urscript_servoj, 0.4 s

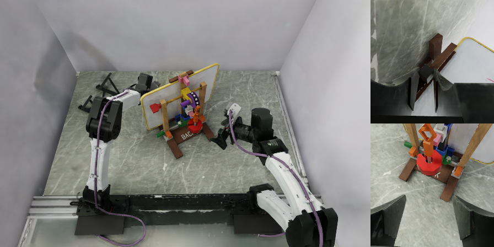R joints 11 52 37 -17 -40 -21, 249 -154 194, 52 76 -39, 83 -56 0, 82. L joints -17 134 95 -15 42 -57, 462 25 51, 23 -77 -59, 33 -51 79, 25. Camera -180 -11 963, 51 -2 -86, -1 -100 1
servoj([0.1924, 0.9068, 0.6540, -0.2886, -0.7054, -0.3607]) # right
rq_move(14) # right
servoj([-0.3039, 2.3389, 1.6527, -0.2582, 0.7296, -0.9954]) # left
rq_move(183) # left

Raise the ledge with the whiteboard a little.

servoj([-0.2939, 2.3026, 1.5965, -0.2591, 0.7185, -0.9740]) # left
rq_move(255) # left
